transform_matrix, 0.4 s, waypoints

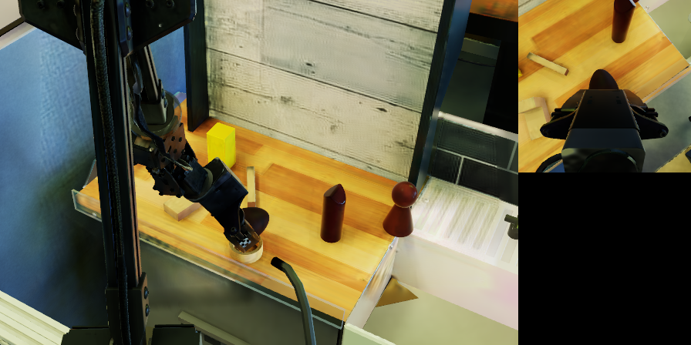R 269 83 46, 43 -26 -87, -54 -84 -1, 40. Camera -192 -222 604, 65 39 -65, 52 -86 0
matrix: 0.725 -0.540 0.427 0.269 -0.473 -0.842 -0.261 0.083 0.500 -0.013 -0.866 0.046; gripper: 0.040

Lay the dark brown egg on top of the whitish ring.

matrix: 0.734 -0.529 0.426 0.266 -0.461 -0.849 -0.258 0.081 0.498 -0.007 -0.867 0.036; gripper: 0.028
